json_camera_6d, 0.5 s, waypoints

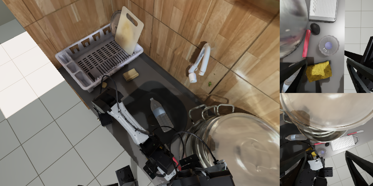R 217 299 577, 41 26 87, 37 83 -42, 98. L 105 368 792, 28 67 69, -73 62 -30, 98. Camera 1110, 0 -45 -89
{"right": {"position": [0.217, 0.299, 0.577], "rotation": [0.830, -0.501, -0.245, 0.375, 0.827, -0.420], "gripper": 0.098}, "left": {"position": [0.105, 0.368, 0.792], "rotation": [0.629, 0.415, -0.658, -0.725, 0.617, -0.305], "gripper": 0.098}}

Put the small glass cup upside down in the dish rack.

{"right": {"position": [0.217, 0.299, 0.577], "rotation": [0.830, -0.501, -0.245, 0.375, 0.827, -0.420], "gripper": 0.098}, "left": {"position": [0.125, 0.426, 0.836], "rotation": [0.615, 0.421, -0.667, -0.739, 0.602, -0.301], "gripper": 0.098}}
